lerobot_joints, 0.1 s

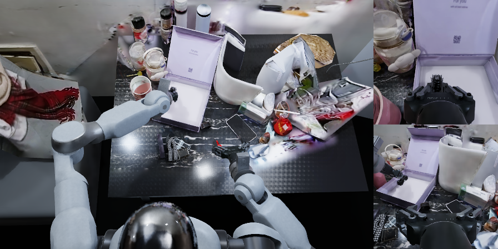R joints -88 40 18 136 59 -34 38, 426 -217 175, 82 12 -56, 14 -99 -2, 102. L joints -1 -69 65 -67 -106 25 -36, 692 8 50, 59 -18 -79, -29 -96 0, 20. Camera 3 -36 1371, 37 -2 -93, 0 -100 2
{"right_j1.pos": -88.4, "right_j2.pos": 40.1, "right_j3.pos": 17.7, "right_j4.pos": 136.3, "right_j5.pos": 58.6, "right_j6.pos": -33.8, "right_j7.pos": 37.8, "right_grip.pos": 100, "left_j1.pos": -0.6, "left_j2.pos": -68.7, "left_j3.pos": 65.2, "left_j4.pos": -66.5, "left_j5.pos": -105.9, "left_j6.pos": 25.2, "left_j7.pos": -36.1, "left_grip.pos": 19}

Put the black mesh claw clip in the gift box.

{"right_j1.pos": -88.4, "right_j2.pos": 40.1, "right_j3.pos": 17.7, "right_j4.pos": 136.3, "right_j5.pos": 58.6, "right_j6.pos": -33.8, "right_j7.pos": 37.8, "right_grip.pos": 100, "left_j1.pos": 1.0, "left_j2.pos": -70.3, "left_j3.pos": 66.1, "left_j4.pos": -63.0, "left_j5.pos": -104.3, "left_j6.pos": 23.5, "left_j7.pos": -33.9, "left_grip.pos": 0}
